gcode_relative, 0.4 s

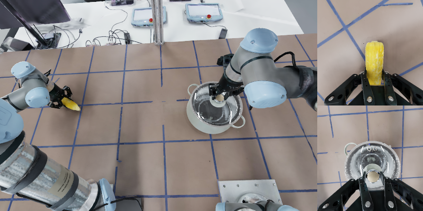R 461 -256 194, 0 0 -100, -6 -100 0, 46. L 559 555 19, -1 0 -100, 86 -51 -1, 45. Camera 160 -6 785, 42 3 -91, -3 -100 -5

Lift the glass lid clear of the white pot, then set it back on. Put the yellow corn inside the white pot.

T1 G91 G1 X-0.2 Y-0.7 Z13.7 A0.0 B-0.1 C0.0 S6.0
T2 G91 G1 X-0.3 Y-1.5 Z15.3 A0.0 B0.0 C0.0 S0.4
